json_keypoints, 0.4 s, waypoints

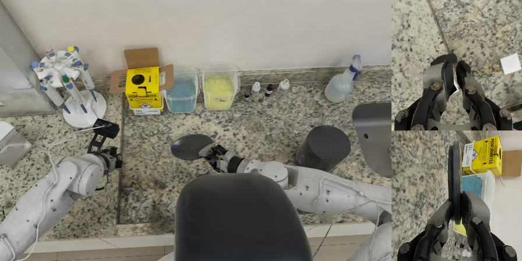R 426 -8 166, 55 72 -42, 51 11 85, 11. L 439 270 140, 53 -19 -83, -35 -94 -1, 0. Camera 57 39 1093, 43 -3 -90, -5 -100 0
{"right": {"points": [359.8, -94.2, 217.0, 418.0, -9.6, 152.9, 434.0, -6.2, 179.5]}, "left": {"points": [375.6, 293.0, 239.3, 435.1, 260.9, 139.7, 442.1, 279.6, 139.8]}}

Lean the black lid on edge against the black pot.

{"right": {"points": [347.9, -162.0, 245.9, 425.9, -84.4, 197.1, 438.0, -89.2, 212.9]}, "left": {"points": [370.5, 298.4, 248.5, 432.1, 266.4, 150.1, 438.9, 285.2, 150.3]}}
